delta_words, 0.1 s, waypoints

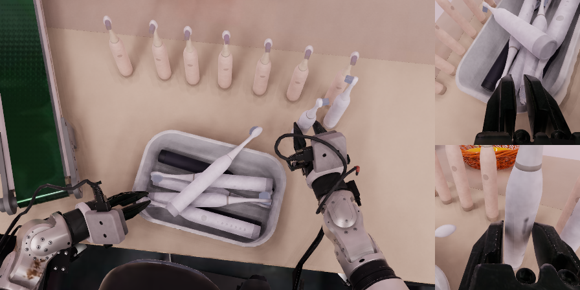R 146 874 285, -24 24 94, 97 0 25, 24. L -122 893 166, 82 37 43, 23 48 -85, 8. Camera 972, 0 96 28, 100 0 0

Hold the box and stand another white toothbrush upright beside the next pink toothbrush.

R left 4 down 3 away 16 tipaway 0 close 24 L left 3 down 7 near 2 tipnear 2 tipleft 1 open 1
